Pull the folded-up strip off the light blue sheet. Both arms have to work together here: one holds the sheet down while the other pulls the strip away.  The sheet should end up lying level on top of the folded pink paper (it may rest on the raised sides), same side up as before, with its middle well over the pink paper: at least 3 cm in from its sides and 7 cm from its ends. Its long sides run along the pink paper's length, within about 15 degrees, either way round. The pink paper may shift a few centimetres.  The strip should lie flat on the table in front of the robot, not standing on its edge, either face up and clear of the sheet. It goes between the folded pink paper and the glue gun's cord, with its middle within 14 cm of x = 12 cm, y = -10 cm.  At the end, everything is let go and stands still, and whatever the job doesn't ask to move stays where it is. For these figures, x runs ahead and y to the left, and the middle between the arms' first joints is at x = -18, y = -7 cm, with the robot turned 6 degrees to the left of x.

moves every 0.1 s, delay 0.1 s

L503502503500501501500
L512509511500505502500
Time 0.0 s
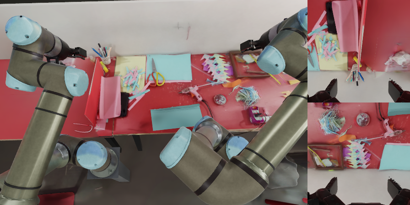C563 R602653390499588548400501497088 L410656385499588547400500497088

L526519522499510505500
L542531532499516508500
L558540537499521511500
L573550538500526513500
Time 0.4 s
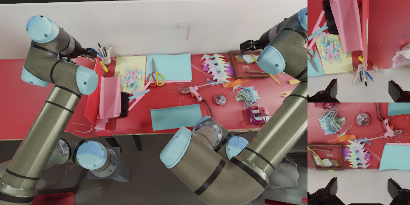C563 R602653390499588548400501497088 L427668397499589546402490519088

L587557533501529514500
L598565524502532516500
L606569511502534517500
L609573497503536518500
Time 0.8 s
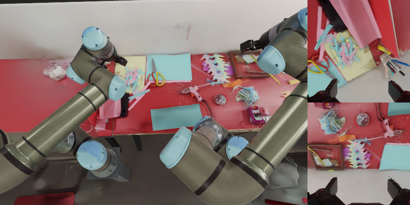C563 R602653390499588548400501497088 L458688406501588548418473551088

L609574482505537518500
L604573468507538518500
L596570456508537517500
L584565447508536516500
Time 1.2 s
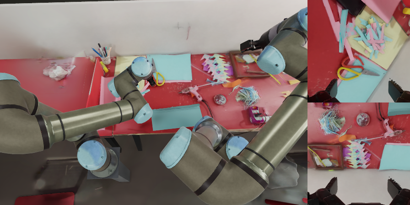C563 R602653390499588548400501497088 L496715397505585553458453578088

L571559442509534515500
L558551441509532514500
L546544444509529512500
L535536450508525510500
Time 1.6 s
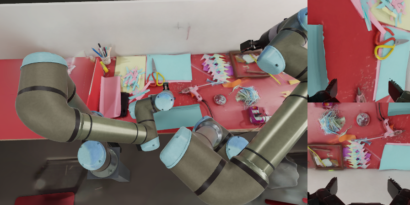C563 R602653390499588548400501497088 L520735376513580558502441581088

L526528458507521508500
L517519468506515505500
L510511480504509503500
L504505492502504501500
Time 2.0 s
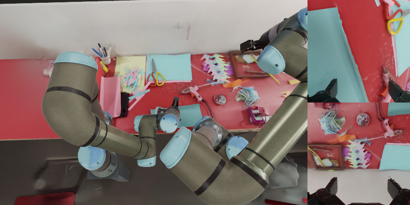C563 R602653390499588548400501497088 L527743363520577561523436573088

L501501498
hold
hold
hold
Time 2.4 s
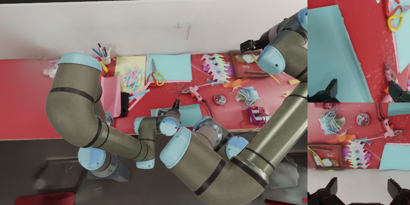C563 R602653390499588548400501497088 L527743363520576561524436573088

R499505502500498499500
R494518508498492497500
R486537515497483494500
R475557521495473491500
R464574522494466488500
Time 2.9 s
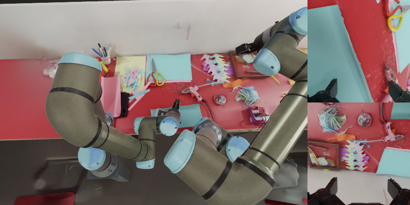C563 R596668396496590543404509473088 L527743363520576561524436573088

R451587519493460485500
R439596510494456484500
R430600498495453483500
R426599484495452483500
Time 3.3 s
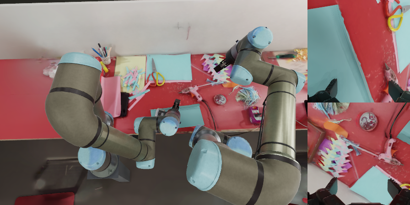C563 R577698399493594535431521431088 L527743363520576561524436573088

R427594470496453483500
R434585459497456484500
R445573452498460486500
R458557453498466488500
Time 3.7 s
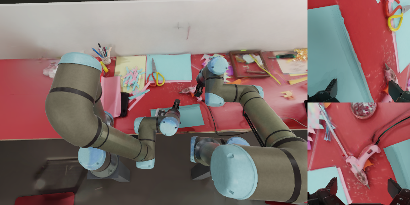C563 R552730385495596528485527405088 L527743363520576561524436573088

R471542461499474491500
R483525475499484494500
R493511489500493497500
R498502497
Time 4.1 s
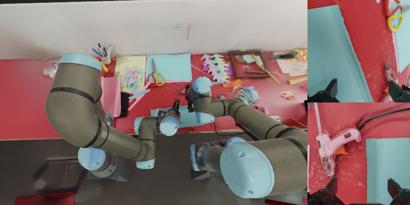C563 R544742374497597526511526404088 L527743363520576561524436573088

hold
hold
hold
R500500500500500500460 L500501500500500500460
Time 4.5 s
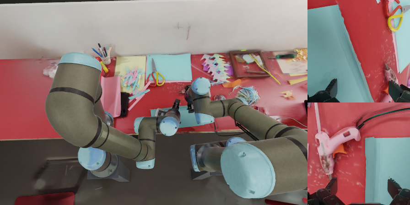C563 R544742374498597526511526404088 L527743363520576561524436573088

R500501500500500500460 L500502500500500500460
R500501500500500500460 L500503499500500500460
R500502499500500500465 L500503499500500500460
R500502499500500500481 L500503499500500500462
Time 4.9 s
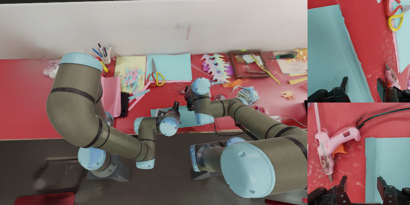C563 R544742374498597526511526404042 L527744362520577561524436573040

R500502499500500500489 L500503500500500500468
L499503500500500500483
R500502499 L499503499
R500503499 L499503499
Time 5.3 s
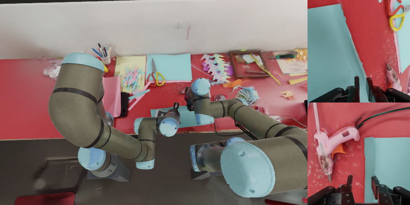C563 R544742374497597526511526404036 L527745362520577561524436573015

R500503499 L500503499
R500503500 L500503500
R500503500 L500503500
R500503499 L500503499
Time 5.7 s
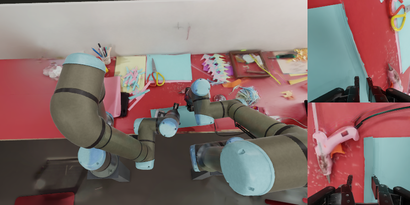C563 R544744374497597526511526404036 L527746362520577561524436573015

R500503499 L500503499
R500503499 L500503499
R500503500 L500503500
R500503499 L500503500
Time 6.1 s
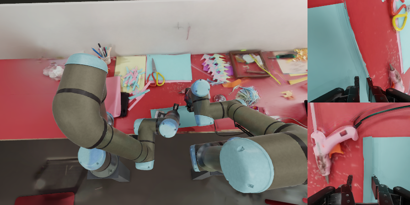C563 R544745373497597526511526404036 L527747361520577561524436573015

R500503499 L499503500
R500503499 L499503500
R500503500 L500502499
R500502499 L500502499
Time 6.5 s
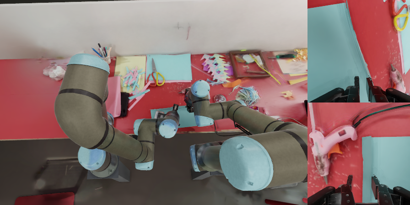C563 R544746373497597526511526404036 L527747361521577561524436573015

R500502499 L500502500
R500502500 L499503501
R500503501 L500503501
R500504500 L500503501
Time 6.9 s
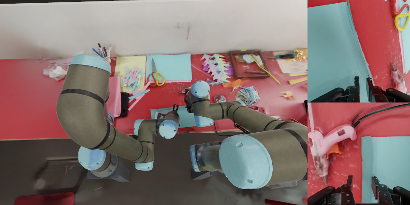C563 R544746373497597526511526404036 L527748361521577561524436573015

R500503500 L500503501
R500503500 L500503501
R500503500 L500503500
R500503500 L500503500
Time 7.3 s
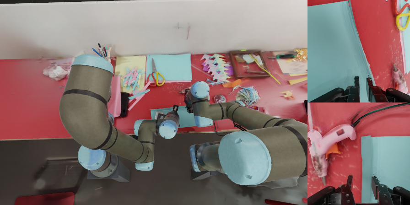C563 R544747373497597526511526404036 L527749361521577561524436573015

R500503500 L500503500
R500503500 L500503501
R500502500 L500502501
R500502500 L499502501
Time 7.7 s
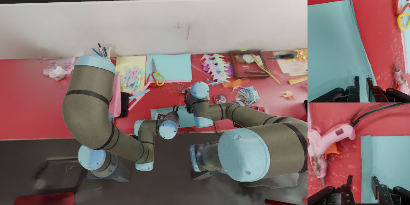C563 R544748373498597526511526404036 L527750361521577561524436573015

R500502500 L499502501
R500503500 L500503501
R500503500 L500503501
R500503500 L500503501
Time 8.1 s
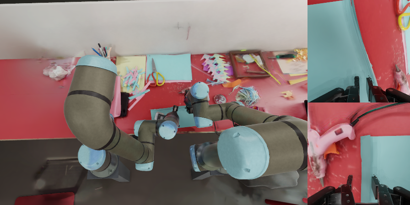C563 R544749373497597526511526404036 L527751361520577561524436573015

R500502500 L500502501
R500502500 L500502501
R500503500 L500503500
R500503500 L500503500
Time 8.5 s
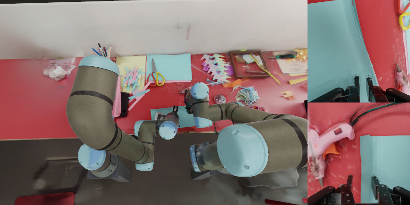C563 R544750373497597526511526404036 L527752361521577561524436573015

R500503499 L500503500
R500503500 L500503501
R500503500 L500503501
R500503500 L499503501
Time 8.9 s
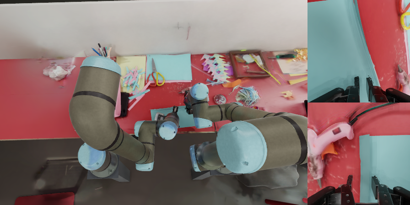C563 R544751373497597526511526404036 L527753361521576561524436573015

R500500500 L500500500
hold
L500499500
hold
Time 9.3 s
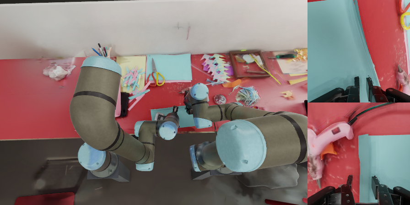C563 R544751373498597526511526404036 L527753361520576561524436573015

L501500500
L501501500
hold
hold
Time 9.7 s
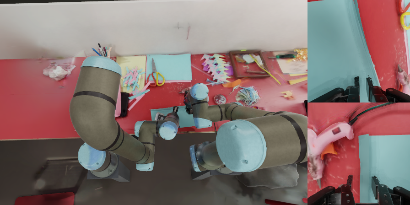C563 R544751373498597526511526404036 L527753361521576561524436573015

hold
hold
R500502500500500500484
R500503500500500500484
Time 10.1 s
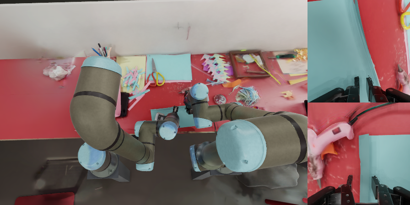C563 R544751373497597526511526404029 L527753361521576561524436573015

R500505500500500500473
R500505499500500500487
R500504499500500500481
R500502499500500500491
